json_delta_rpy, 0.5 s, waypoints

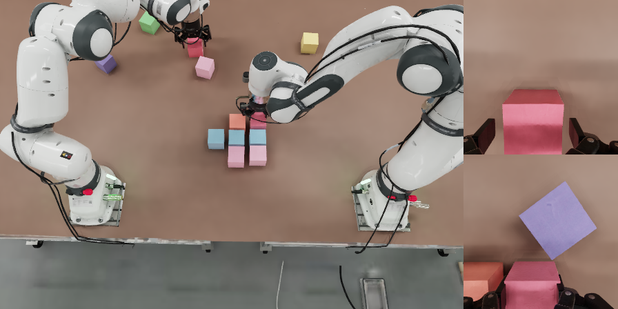R 262 -79 55, 0 -1 -100, 3 -100 1, 53. L 608 189 42, -1 0 -100, 10 -100 0, 86. Camera -311 4 1156, 35 1 -94, 2 -100 -1

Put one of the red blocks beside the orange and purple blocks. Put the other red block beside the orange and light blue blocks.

{"right": {"position": {"x": -1.2, "y": 3.0, "z": -8.5}, "rotation": {"roll": 0.0, "pitch": 0.1, "yaw": 0.0}, "grip": 0.79}, "left": {"position": {"x": -3.0, "y": 2.3, "z": 21.0}, "rotation": {"roll": 0.0, "pitch": -0.6, "yaw": -0.6}, "grip": 0.46}}
